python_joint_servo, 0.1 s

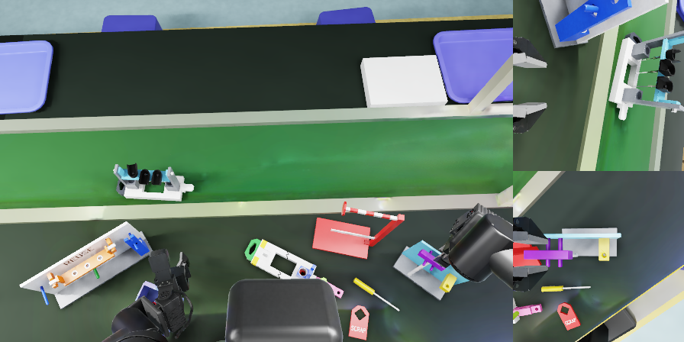R joints -70 -93 82 -131 148 -73 -56, 270 -433 221, -10 8 -99, -79 60 13, 27. L joints 34 57 -26 -129 61 1 56, 281 285 76, 70 17 -70, 25 -97 2, 44. Camera 76 23 1252, 38 2 -92, 1 -100 -2
right.servo_j([-1.221, -1.619, 1.428, -2.289, 2.584, -1.273, -0.972])
right.gripper.move(0.027)
left.servo_j([0.602, 0.991, -0.454, -2.244, 1.067, 0.016, 0.984])
left.gripper.move(0.044)

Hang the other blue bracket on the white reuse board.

right.gripper.move(0.028)
left.servo_j([0.576, 0.988, -0.509, -2.262, 1.014, 0.065, 0.945])
